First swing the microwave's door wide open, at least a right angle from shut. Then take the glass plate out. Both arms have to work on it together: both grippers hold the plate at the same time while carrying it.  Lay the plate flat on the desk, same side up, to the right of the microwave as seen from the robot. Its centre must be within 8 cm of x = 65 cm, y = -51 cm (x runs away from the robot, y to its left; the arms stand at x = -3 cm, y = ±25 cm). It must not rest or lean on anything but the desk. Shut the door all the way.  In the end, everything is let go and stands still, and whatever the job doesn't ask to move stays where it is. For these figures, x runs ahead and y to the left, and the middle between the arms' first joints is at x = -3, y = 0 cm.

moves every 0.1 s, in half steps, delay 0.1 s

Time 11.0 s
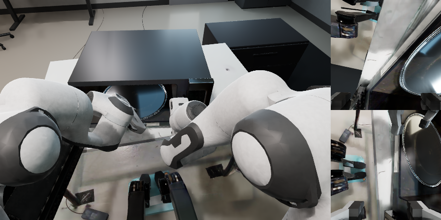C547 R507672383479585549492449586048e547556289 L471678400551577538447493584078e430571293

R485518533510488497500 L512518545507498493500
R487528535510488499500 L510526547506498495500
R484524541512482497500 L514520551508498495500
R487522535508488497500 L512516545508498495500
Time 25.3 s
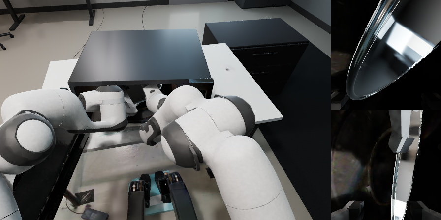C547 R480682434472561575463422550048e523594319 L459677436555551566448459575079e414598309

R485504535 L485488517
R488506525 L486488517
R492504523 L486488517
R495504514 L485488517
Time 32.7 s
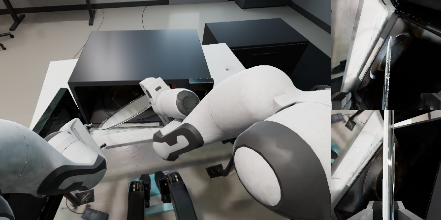C547 R486645391461566564450426545006e546554284 L435660363530540586449430550077e438550252

R502490498 L495496488512504499500
R502494500 L495496486514504499500
R502494500 L497498486510502499500
R502494500 L497498492
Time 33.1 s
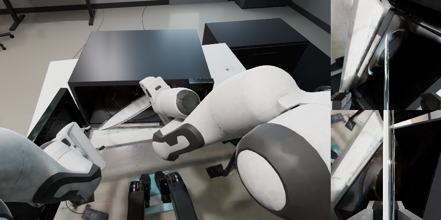C547 R486644391461566565450426545005e546554283 L434660361533533588451426546077e438549251

R502494500
R500494500
R500494500
R500496502
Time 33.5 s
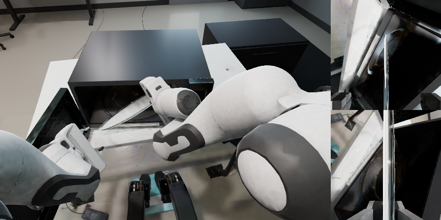C547 R486644390461566565450426545005e547554282 L434660360533531589451425545077e439549250

hold
hold
hold
L509504517502504498460
L517506532504506496460
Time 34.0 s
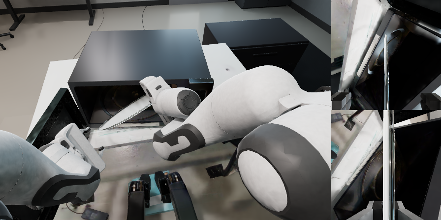C547 R486644391461565565450426545006e547554282 L434660360533531589450426545070e438550251

L520512542504506496474
L517514540502504498500
L517512538502502498511
L517512538
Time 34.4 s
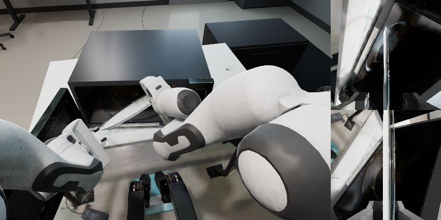C547 R486644391461565565450426545006e547554282 L437661367537528589450426544037e433551257

L513514535
L510512529
L508508523
L505506512
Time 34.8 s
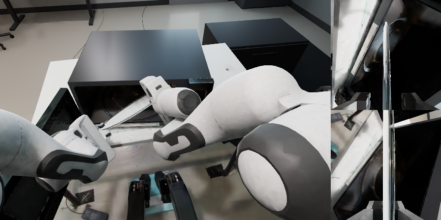C547 R486644391461565565450426545006e547554282 L440663374537527589450426544035e427553264

L505506510
L505506512
L505506516
L505506516
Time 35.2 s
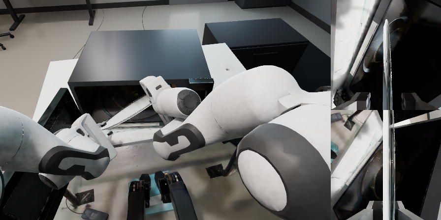C547 R486644391461565565450426545006e547554282 L442664376537527589450426544035e426554266

L505506514
L505506510
L501504506
hold
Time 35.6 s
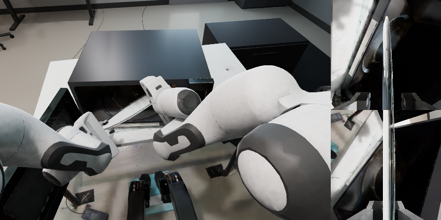C547 R486644391461565565450426545006e547554282 L443665378537527589450426544035e424555268

hold
hold
L498502502500500502465
L498502502500500502465
L500502500500500500480
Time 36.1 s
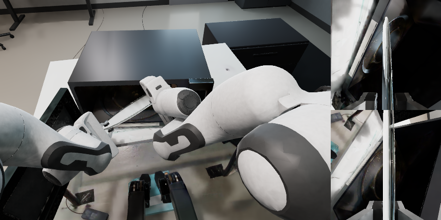C547 R486644391461565565450426545006e547554283 L443665379537528589450425544020e424555269

L500498502500500500495
L500498502500500500495
L500498502500500500495
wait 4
R498488482504500504494 L493480487501502506494
R497476468505502510494 L488460475503502512494
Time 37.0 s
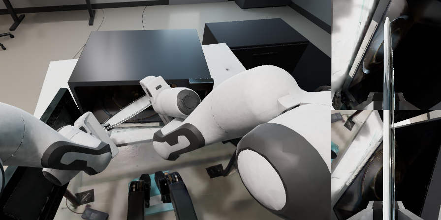C547 R486643391461565565451425545006e547554282 L442665379537528588451425545006e425555267

R496472453503502514493 L483446462503502514494
R498476454501502514492 L485448461503504512493
R498476458499504510492 L489456463501506510493
R496476455497506508492 L489456463497506508493
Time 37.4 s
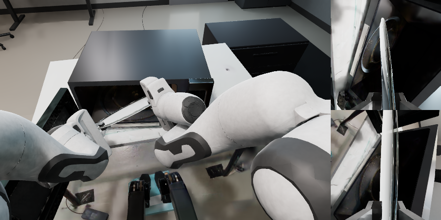C547 R485638383456560567459420544007e549551275 L439655372536531588459420544008e435551256

R496474451492508505492 L489456459492508505493
R496474449488508505492 L490456457488508503493
R499474448484510503492 L492458457486510503493
R499474448484510503492 L492460457486512503493
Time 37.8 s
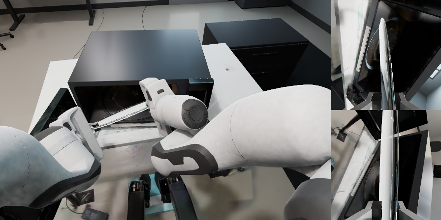C547 R484633375457561566465421550008e552549265 L438648365539537585464421550008e444549244

R500476450484510505492 L495460459484512505493
R504478452483512507492 L497460462484512505493
R516482455483512507492 L511464469484514505493
R524482460484512505492 L520468474484514505493
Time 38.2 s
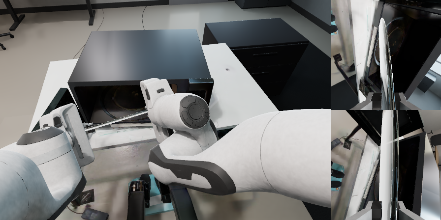C547 R484627364460567562472426561008e559548252 L437640357543547577472426561008e453550231

R537486467484512505492 L534472483484514505493
R545488472484514505492 L541474488484514505493
R556492477482514504492 L554480497482514502492
R564494481482514502492 L562482501482514502492
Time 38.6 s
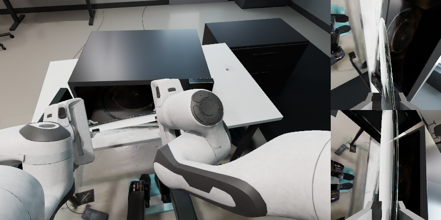C547 R493624357464573558482434573008e569550240 L444634353550558564483434573008e456552223

R569496490484512503492 L569488510484514503492
R569498494484512503492 L569492514486514501492
R556502497488510501492 L557496513488510501492
R554502501488508501492 L555498515490508499492
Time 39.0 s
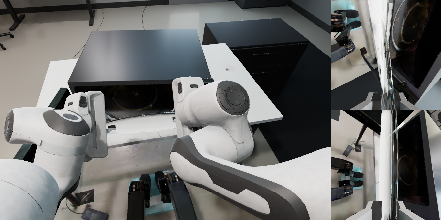C547 R506623355468578553491442581007e576553232 L457632355554565553491442581008e457552223

R558502503490508501492 L559498517490508501493
R570504504486508499492 L573502520488510501493
R544502502492506499492 L545498516492506499493
R538502503492504499492 L539502515492504499493
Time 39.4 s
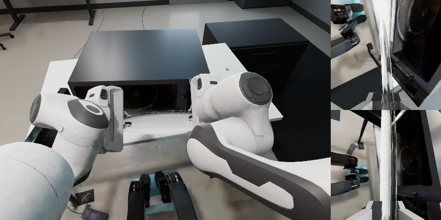C547 R520623355471583549497449586007e579556227 L471632358558569543497449586007e455551229

R547504508490506499493e514504501 L549504518490506499493
R571504512488508499493 L574506524488508499493
R545500508492504499493 L548500520494504499493
R538504507492504499493 L541504516494504501493
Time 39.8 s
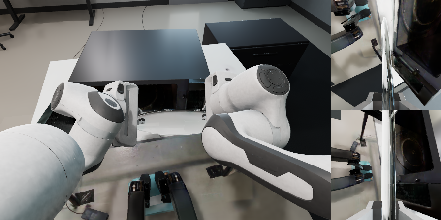C547 R531623357474585545501454589007e581557226 L482633362560571536501454589007e452550236

R547506508490506499493 L549508516492506501494
R571504514490508499493 L574508524490508499494
R545500510494504499493 L549502518494504499494
R538502507494504499494 L541504514494504499494
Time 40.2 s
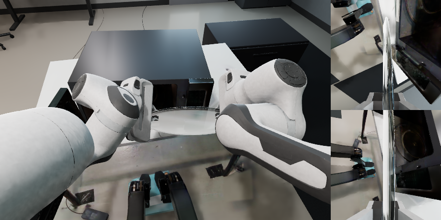C547 R541624358476588542504458591006e581557225 L492634365562573530505458591006e449550243

R547504508492506499494 L551508514494506499494
R571504514490508499494 L575510520492508499495
R547502512494504499494 L549506516494504499495
R539502509496502500494 L541506512496502500495
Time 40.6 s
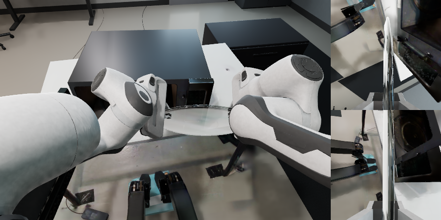C547 R553625360478590539508462592006e580557225 L505635369563573524509463592006e444550253

R547504508496504498494 L551508510496502500495
R571506510494506497494 L575512515496504498495
R547502510 L549508512
R539502509498502498494 L541506512500502498495
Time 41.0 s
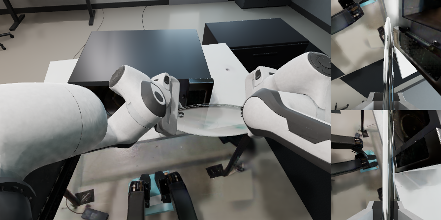C547 R563625361480591537510464593006e580557226 L515636371565573521510465593006e441552262

R549502508 L551508508500502498495
R571504510498504496494 L575512513498504496495
R570504508501502494494 L573514510501502494495
R561502509503502494494 L565512510505500494495
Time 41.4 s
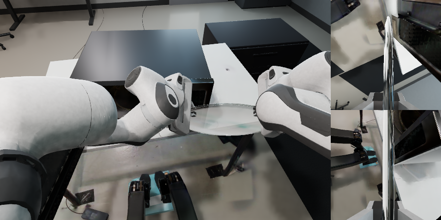C547 R575626362483591537511464593005e580556227 L528638373567571519511464593006e440556272

R552502506505500494494 L556510505504498496495
R558504503506500495494 L560514501506498495495
R558504503509498493494 L562514503511498493495
R546504502509498493494 L548512502509498493495
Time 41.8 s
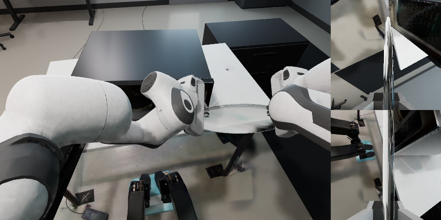C547 R585626363487590541509460591006e580556227 L539640374570568522510461592006e442560279

R548506500509498493494 L550516500509498493495
R550506504513498493494 L554514507513498493495
R546506504508498495494 L548512504510498495495
R547514508510498497494 L549518508510496495495
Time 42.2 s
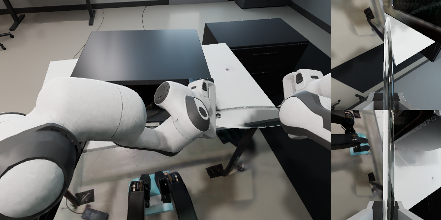C547 R596627363491587548505453588006e581557227 L550642375573563528506453588006e444566287

R545514518514496495494 L544516520514496495495
R560524529520496496494 L560524531520496496495
R564534530518496498494 L563530534520496498495
R550534545518494502494 L546526544522494500495
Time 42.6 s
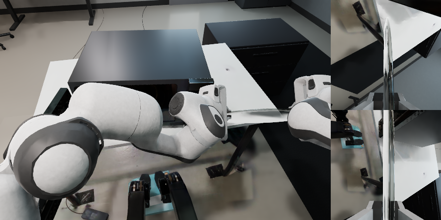C547 R609631366493582557502443582006e585557230 L563647378574556537502444583006e451577297

R544534552518492502494 L540524550520494500495
R529526537512496501494 L527518536514496499494
R527528536514496501494 L525518536514496501494
R528530543516496501494 L524518542516496503494
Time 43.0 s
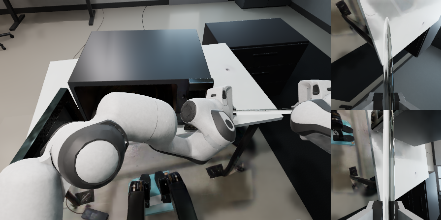C547 R616638374490575566499434575006e596559239 L570652386572551546499434575006e459588303

R530532545516494503493 L524520542516494503494
R528538543514496501493 L525528540514496501494
R526538542514494501493 L523528540516496501494
R517530532510496501493 L513522531510496501494
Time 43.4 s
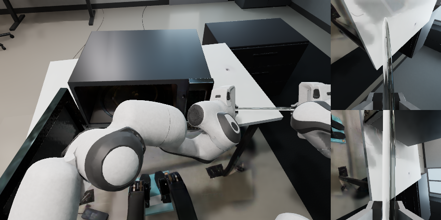C547 R622645382487567573499426568006e608566246 L575657394570548553498427568007e466597305

R512528521506498501493 L510522521508496501494
R511524515504498498493 L507520515506500501494
R507526515 L505520514506500501494
R503526512 L501524510
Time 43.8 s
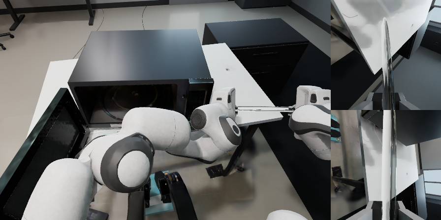C547 R624652386484564575498424565007e616572250 L577663398569546556498424565007e470605306

R503518506502500496493 L502516504
R502522504 L500520504
R502516504 L500512504
R502510502 L500508504
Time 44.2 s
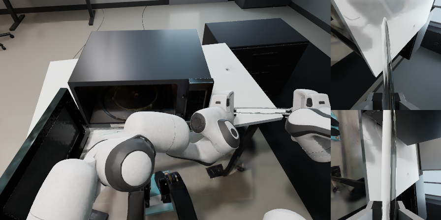C547 R624656387485563576498423564007e619575253 L577668399569546557498424564007e470609307

R502510502 L500508502502500500494
R502514504 L500512502
R501514506 L500514502
R502512504502500500494 L500512502
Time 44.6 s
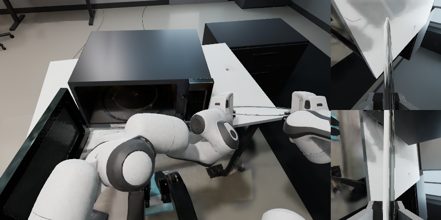C547 R624659387485563576498423564006e621577254 L577670399568546557498423564006e471612308

R502512502 L500512502
R502508502 L500508500
L500504500
hold
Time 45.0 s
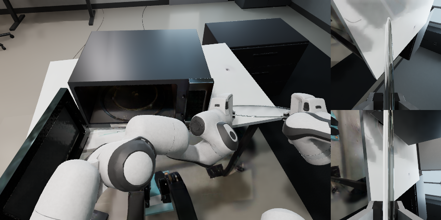C547 R624661388484562577498422563005e622579255 L577672400568545557498422563006e471614308

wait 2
L500502498500500498525
L500502498500500498525
L487494487500500500522
L474486476
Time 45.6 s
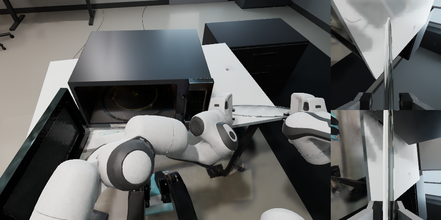C547 R624661388485562577498422563005e622578255 L577672400569544558497423563031e469614309

L461474465
R498500500 L455472462
R498510502502498498494 L449474461502504504500
R498518502 L445472463501508508500
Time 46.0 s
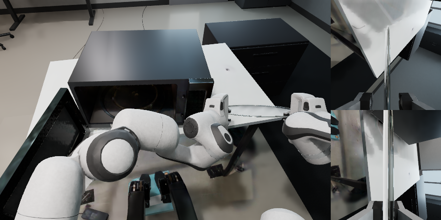C547 R624661388485562577497422563005e622579256 L569667394568545558498422563029e461606310

R498528504504496498494 L438472471502512518500
R497532506506494499494 L434474476502516524500
R497526506506494501494 L449482484500512520500
R497526506504496500494 L449484484500514520500
